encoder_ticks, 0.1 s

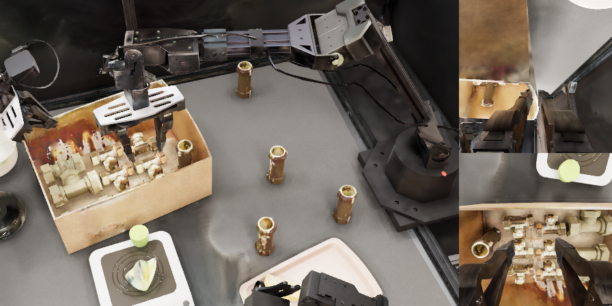R joints -14 34 -33 4 88 65, 116 40 154, -10 5 -99, -18 98 6, 46. L joints 61 -6 43 122 -36 -86, 271 194 122, 14 -67 -73, 98 19 0, 6. Camera -609 108 1022, 61 -19 -77, -29 -96 0
1884,2430,1677,2095,3051,2783,46,2739,1976,2532,3438,1636,1073,6

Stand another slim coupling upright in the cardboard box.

1920,2303,1871,2126,3015,2792,46,2741,1982,2535,3452,1636,1074,0
